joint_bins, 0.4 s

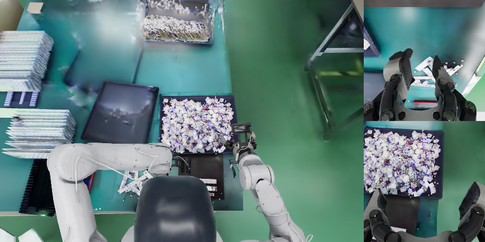R joints -68 -49 84 -135 -55 26 79, 461 -244 222, 82 12 -56, 14 -99 -2, 121. L joints -36 -77 42 -108 -11 -10 -49, 328 61 76, 1 0 -100, -100 -1 -1, 29. Camera 79 -21 1220, 41 1 -91, 2 -100 0

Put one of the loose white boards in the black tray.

128 128 128 128 128 128 128 255 125 159 143 118 150 115 131 59
